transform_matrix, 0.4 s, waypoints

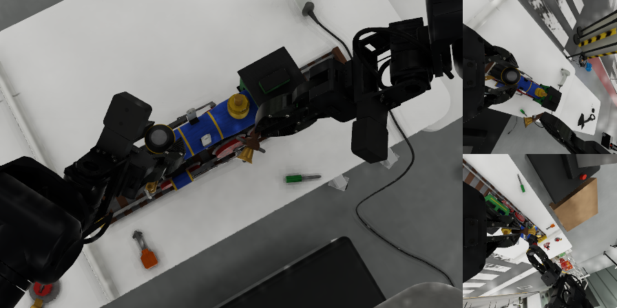R 387 -129 237, 22 67 -71, 57 50 65, 12. L 462 16 202, 28 -51 -81, -88 -48 0, 49. Camera 216 34 1101, 18 -11 -98, -52 -86 0
right matrix: -0.792 0.572 0.215 0.387 0.546 0.504 0.670 -0.129 0.274 0.648 -0.711 0.237; gripper: 0.012
left matrix: 0.391 -0.878 0.277 0.462 -0.715 -0.479 -0.509 0.016 0.580 0.001 -0.815 0.202; gripper: 0.049

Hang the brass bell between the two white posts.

right matrix: -0.919 0.303 0.251 0.411 0.389 0.606 0.694 -0.112 0.058 0.735 -0.675 0.252; gripper: 0.000
left matrix: 0.392 -0.877 0.277 0.462 -0.715 -0.480 -0.509 0.015 0.579 0.001 -0.815 0.202; gripper: 0.006
